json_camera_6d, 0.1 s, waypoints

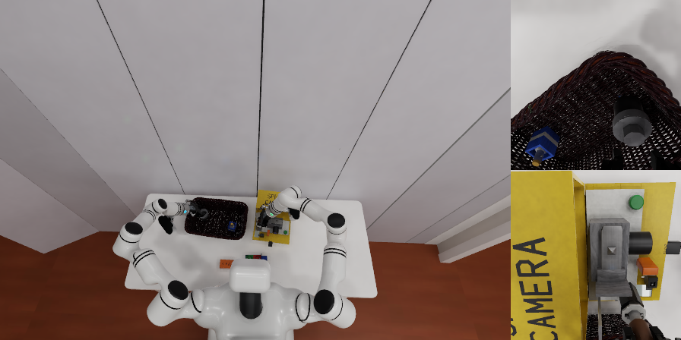R 22 245 1347, -35 46 82, -12 84 -52, 22. L -273 202 1424, 38 16 91, -66 -64 38, 38. Camera 1435, 1 -52 -85
{"right": {"position": [0.022, 0.245, 1.347], "rotation": [0.930, 0.279, 0.241, -0.117, 0.844, -0.523], "gripper": 0.022}, "left": {"position": [-0.273, 0.202, 1.424], "rotation": [-0.647, 0.749, 0.140, -0.662, -0.644, 0.384], "gripper": 0.038}}

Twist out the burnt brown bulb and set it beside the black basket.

{"right": {"position": [0.022, 0.238, 1.334], "rotation": [0.929, 0.282, 0.238, -0.123, 0.845, -0.521], "gripper": 0.000}, "left": {"position": [-0.267, 0.205, 1.414], "rotation": [-0.641, 0.754, 0.141, -0.668, -0.639, 0.382], "gripper": 0.036}}
